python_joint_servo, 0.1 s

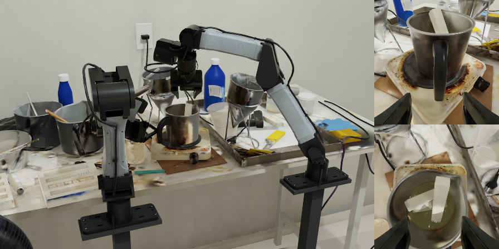R joints 55 125 134 -89 31 71, 324 4 218, 51 -17 -84, -32 -95 -1, 53. L joints -5 73 23 19 55 25, 281 150 133, 43 -85 -30, -89 -45 2, 53. Camera -953 469 675, 87 -32 -38, -35 -94 0
right.servo_j([0.965, 2.180, 2.338, -1.550, 0.540, 1.245])
right.gripper.move(0.053)
left.servo_j([-0.082, 1.272, 0.401, 0.334, 0.954, 0.432])
left.gripper.move(0.053)

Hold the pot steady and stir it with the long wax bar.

right.servo_j([0.971, 2.196, 2.353, -1.574, 0.565, 1.255])
left.servo_j([-0.090, 1.275, 0.397, 0.359, 0.962, 0.422])
